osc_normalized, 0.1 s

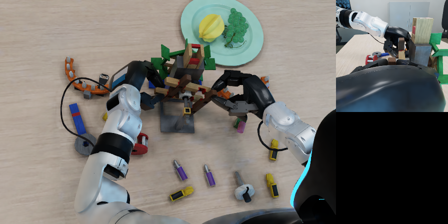R 322 -25 127, 3 99 -10, 100 -3 -2, 13, tips -32 76 131, -33 94 124, -59 42 53. L 351 85 79, -3 -86 -51, 100 -1 -3, 13, tips 23 74 117, 24 95 119, 54 44 49. Camera 6 210 728, 41 -20 -89, -6 -98 19

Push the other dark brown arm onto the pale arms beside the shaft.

[0.001, -0.001, 0.004, 0.002, -0.007, 0.001, 1.00, 0.000, 0.000, 0.000, 0.000, 0.000, 0.000, 0.000, 0.000, 0.000, 0.000, 0.000, 0.000, 0.000, 0.000, 0.000, 1.00, 0.000, 0.000, 0.000, 0.000, 0.000, 0.000, 0.000, 0.000, 0.000]
